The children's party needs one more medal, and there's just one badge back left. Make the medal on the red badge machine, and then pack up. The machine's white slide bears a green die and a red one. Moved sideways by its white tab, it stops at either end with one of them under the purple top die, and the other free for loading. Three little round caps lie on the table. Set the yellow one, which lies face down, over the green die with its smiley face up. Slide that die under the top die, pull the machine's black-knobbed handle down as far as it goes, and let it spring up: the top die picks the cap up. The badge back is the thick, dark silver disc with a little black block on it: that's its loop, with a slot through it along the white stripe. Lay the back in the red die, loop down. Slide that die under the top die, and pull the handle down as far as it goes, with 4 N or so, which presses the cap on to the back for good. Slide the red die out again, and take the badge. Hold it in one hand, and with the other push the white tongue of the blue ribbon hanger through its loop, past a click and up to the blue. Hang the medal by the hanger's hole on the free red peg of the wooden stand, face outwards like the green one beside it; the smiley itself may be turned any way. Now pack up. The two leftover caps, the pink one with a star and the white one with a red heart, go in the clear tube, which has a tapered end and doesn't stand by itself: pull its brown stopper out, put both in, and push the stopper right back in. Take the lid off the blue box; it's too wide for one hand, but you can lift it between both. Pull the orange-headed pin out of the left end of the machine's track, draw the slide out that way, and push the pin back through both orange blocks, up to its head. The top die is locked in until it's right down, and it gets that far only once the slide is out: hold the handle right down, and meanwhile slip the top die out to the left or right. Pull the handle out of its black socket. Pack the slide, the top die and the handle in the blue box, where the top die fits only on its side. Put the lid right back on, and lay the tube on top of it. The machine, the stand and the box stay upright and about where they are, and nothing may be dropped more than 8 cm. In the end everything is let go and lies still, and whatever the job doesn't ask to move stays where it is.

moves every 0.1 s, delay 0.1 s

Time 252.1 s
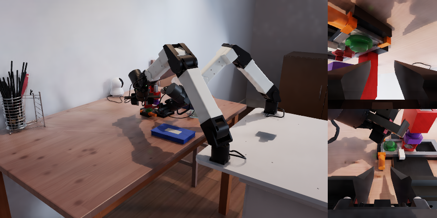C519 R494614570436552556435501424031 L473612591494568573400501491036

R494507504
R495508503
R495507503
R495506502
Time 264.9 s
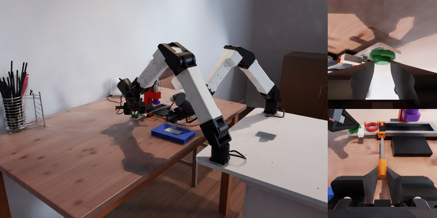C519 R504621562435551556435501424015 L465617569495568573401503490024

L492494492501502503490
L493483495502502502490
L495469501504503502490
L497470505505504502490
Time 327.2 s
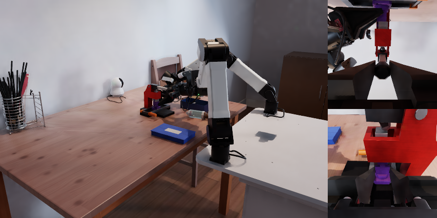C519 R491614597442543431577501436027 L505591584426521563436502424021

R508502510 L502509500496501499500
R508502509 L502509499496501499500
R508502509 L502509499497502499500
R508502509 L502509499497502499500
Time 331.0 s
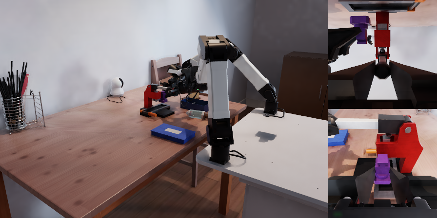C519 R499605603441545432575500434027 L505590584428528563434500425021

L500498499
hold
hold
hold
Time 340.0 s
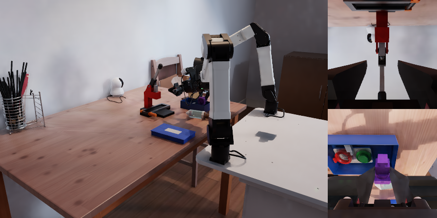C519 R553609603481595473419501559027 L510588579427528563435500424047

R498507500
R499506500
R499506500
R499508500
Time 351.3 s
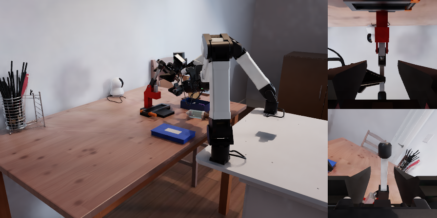C519 R491571592435500424565550444044 L510588579427528563435500424047

R498500499500500499460
R500501500500500500469
R500502500500500500489
R500502500500500500489
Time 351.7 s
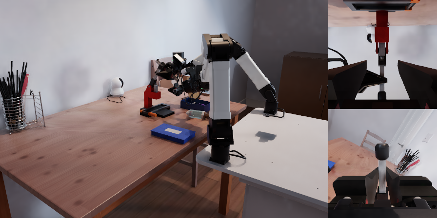C519 R490571592435500424565550443012 L510588579427528563435500424047

R500502500500500500489
hold
hold
hold
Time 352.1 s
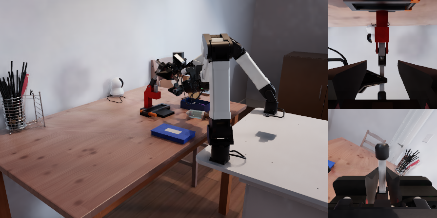C519 R490571592435500424565550443012 L510588579427528563435500424047

hold
R502497499
R504493497
R506490496
R508487494
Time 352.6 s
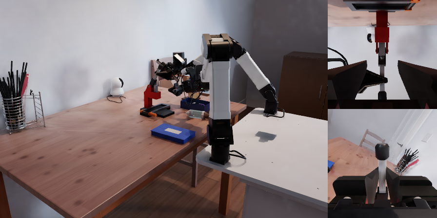C519 R490571592433500426564550442012 L510588579427528563435500424047

R510482493
R513478491500496501490
R514475489500496501490
R514475488500496501490
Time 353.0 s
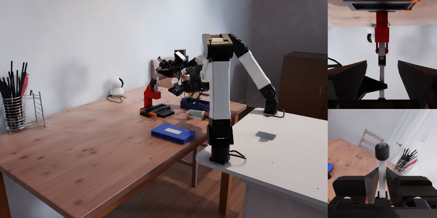C519 R493566590433500426564550442012 L510588579427528563435500424047

R509484491500497500490
R505491496
R503494499
R502493499
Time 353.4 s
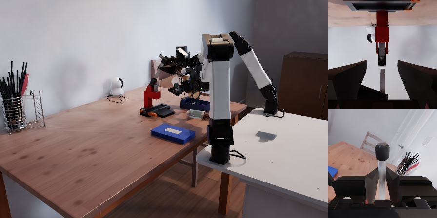C519 R495563588434501425566549443012 L510588579427528563435500424047

R502493499
R502492499
R502493499
R501496499
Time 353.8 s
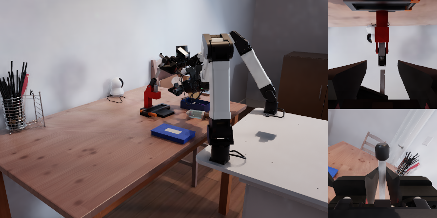C519 R495562588434501425566549443012 L510588579427528563435500424047

hold
hold
hold
R508497507
R516495514
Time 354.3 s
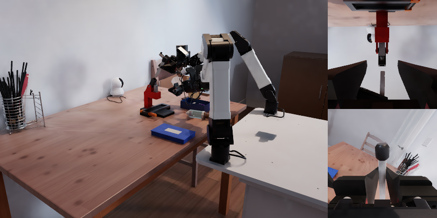C519 R495561588435500424566550443012 L510588579427528563435500424047

R523499520497503494490
R524504521494507488490
R522508518492508483490
R519509517491510481490
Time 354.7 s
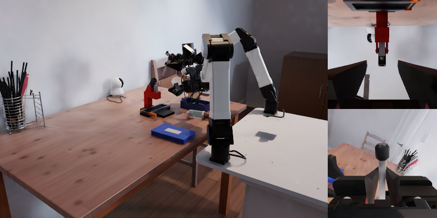C519 R505560595431504428567540438012 L510588579427528563435500424047

R518510516491511481490
R518509515491511481490
R517509515492511481490
R516509514492511481490
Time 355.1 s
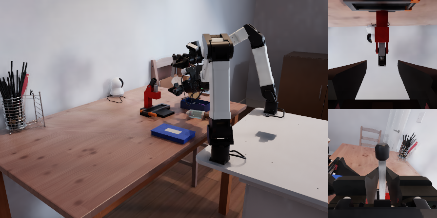C519 R512563600424513436565518426012 L510588579427528563435500424047

R515510513492511480490
R515510512492512480490
R514510511493512481490
R514509510494512481490
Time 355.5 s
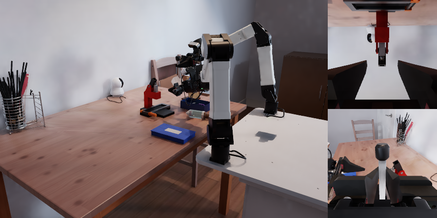C519 R517565603421525444557499418012 L510588579427528563435500424047

R513510510494512481490
R513509509494512481490
R512509509494512481490
R512509508495512481490
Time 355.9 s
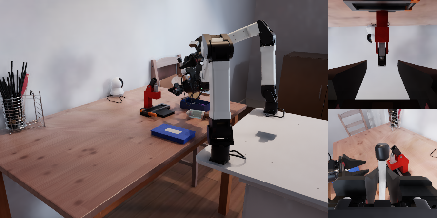C519 R523568606422542454541478411012 L510588579427528563435500424047

R511509508496512482490
R511509507496513482490
R511510505496512482490
R511510504497512481490
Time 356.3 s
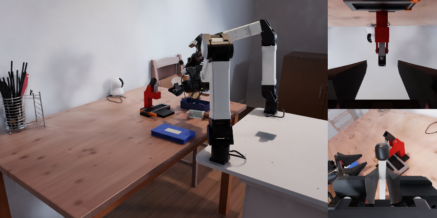C519 R526570608426555462524468408012 L510588579427528563435500424047

R510511504498512481490
R510514504498513481490
R510516504498513481490
R510516505499513481490
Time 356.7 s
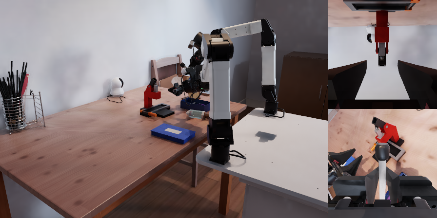C519 R531574609437572471499462407012 L510588579427528563435500424047

R510517504499513481490
R510518504500513481490
R511520504501513481490
R511521505502513481490
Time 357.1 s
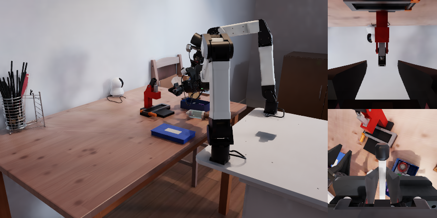C519 R534580610452585480477465409012 L510588579427528563435500424047

R512522506502512481490
R512523506503512481490
R513526506504512481490
R513527506505512481490
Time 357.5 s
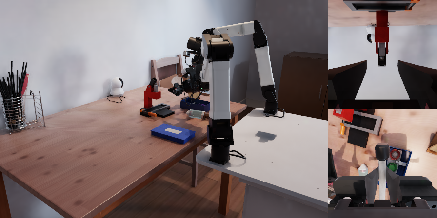C519 R537587612469594487460474412012 L510588579427528563435500424047

R514529507506512481490
R515531508506512481490
R513530507506509484490
R511526507505507488490
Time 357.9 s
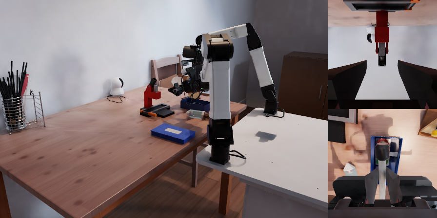C519 R542599613492600496443492418012 L510588579427528563435500424047

R508521505504505491490
R506515504503503494490
R504513503502502497490
R502512503
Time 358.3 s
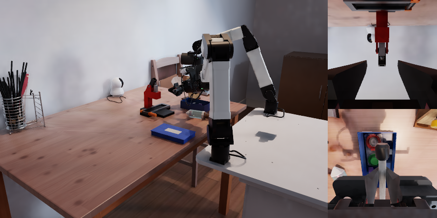C519 R544604614499600499440498420012 L510588579427528563435500424047

R500512503
R500511503
R501511503
R501511503
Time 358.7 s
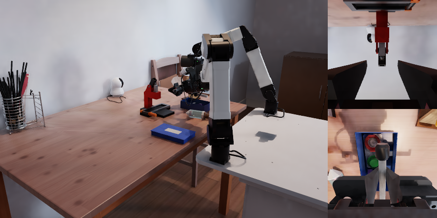C519 R544607614499600499440498420012 L510588579427528563435500424047

R501511503
R502509503
R502506503
R501504503
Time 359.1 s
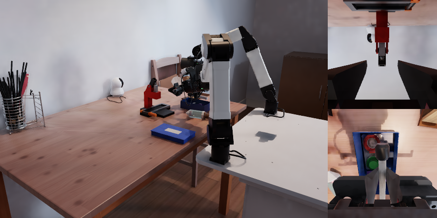C519 R544610614499600499440498420012 L510588579427528563435500424047

R502503503
R502503503
R501502502
R501501502
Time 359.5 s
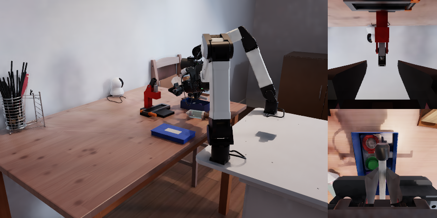C519 R545610614500600500440499420012 L510588579427528563435500424047

hold
hold
hold
hold
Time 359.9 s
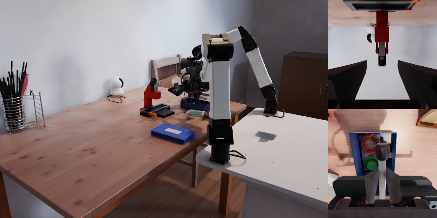C519 R545611615500600500439500420012 L510588579427528563435500424047

R499503500
R498506501
R497507502
R497507502
R498507501
R498507501
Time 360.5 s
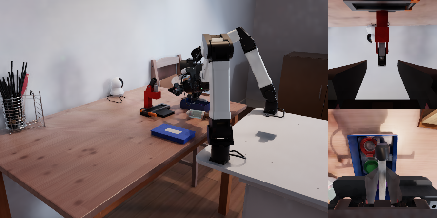C519 R544613615500600500439500421012 L510588579427528563435500424047

R499506501
R499506500
R500507500
R500506500
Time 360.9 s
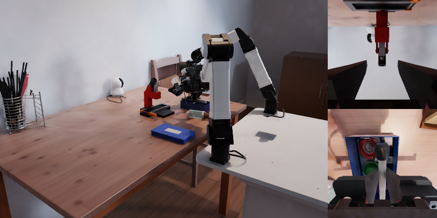C519 R544616615500600500439500421012 L510588579427528563435500424047

R499506500
R499507500
R500506500
R500506500
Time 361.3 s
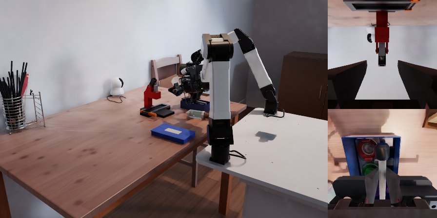C519 R544618615500600500439500421012 L510588579427528563435500424047

R499507501
R499506501
R500500500
R500500500
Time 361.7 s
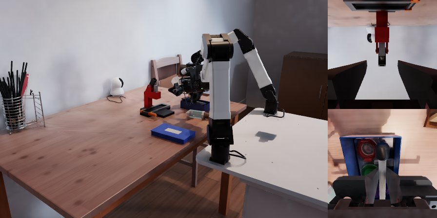C519 R544619615500600500439500421012 L510588579427528563435500424047

hold
hold
R500501500500500500514
R500501500500500500509
R500500500500500500506
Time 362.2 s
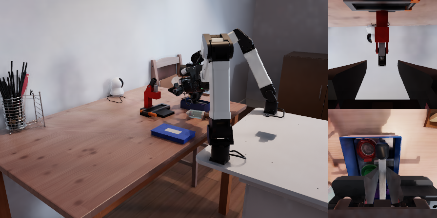C519 R544619615500600500439500421017 L510588579427528563435500424047

hold
hold
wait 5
L499502494492502502500
L498503487485504503500
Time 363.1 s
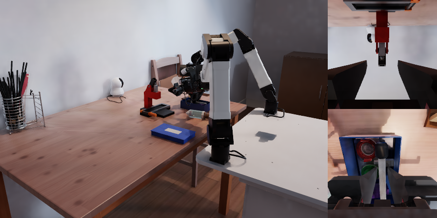C519 R544619615500600500439500421021 L510588579427529562435499424047

L497505482480506504523
L497507481478506504523
R500493500 L496507481478507504513
R500486500 L497506480478507503500
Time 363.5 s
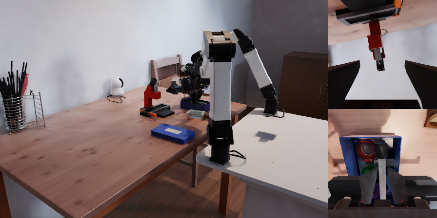C519 R544619615500600500439500421021 L509589573430539559430480431069

R501475499 L497503480478508502500
R502465497500499500500 L497503480478509502500
R500464487499493502500 L497502481480509501500
R499468477499488503500 L498502481481509500500
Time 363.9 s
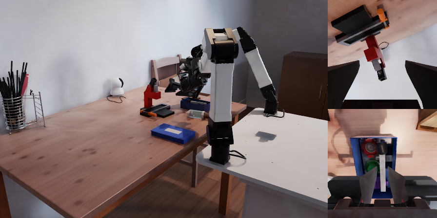C519 R543607615499600500440499420021 L508589565435554553425460448069

R498479478498489503500 L499501487486506500500
R497480476498487504540 L499501486486507499500
R496478473498484505540 L498500483485508498500
R495481476498486504535 L498499487488507498500
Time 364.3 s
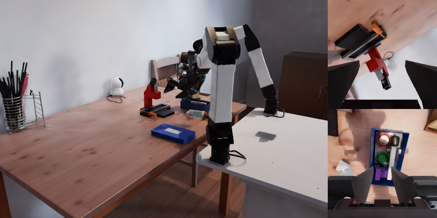C519 R542601608495600499452497412044 L507590560439562549421453461069

R495482474498485505516 L498500485487508498500
R496481471498483505505 L498500481485510497500
R496485477498487504500 L499499486489507497500
R496486476497486505500 L499500485488508496500
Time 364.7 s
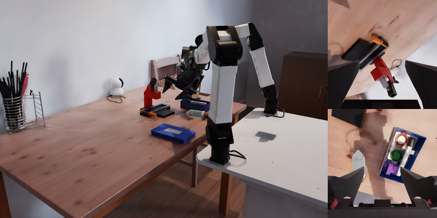C519 R540594598490599496469493405069 L506589553445572543417450476069

R495486472498484506500 L498500480486511495500
R493485464497480508500 L499499476484514492500
R492486463497479508500 L498499474484514492500
R492490465498479508500 L500501474486515490500
